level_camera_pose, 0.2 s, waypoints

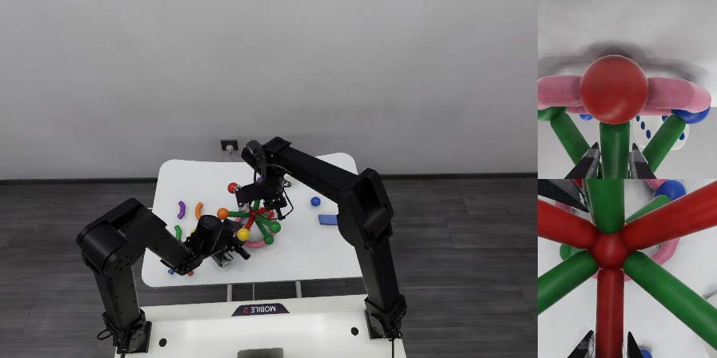R 4 788 421, -2 100 -1, -26 1 97, 17. L -77 868 380, 58 60 56, -69 0 72, 17. Camera 925, 0 84 54, 100 1 0
R501697355498600499474501597017 L481717345558560556431500572017

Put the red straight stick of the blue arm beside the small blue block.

R504694356499600500475500597000 L480717345556561556430499571000
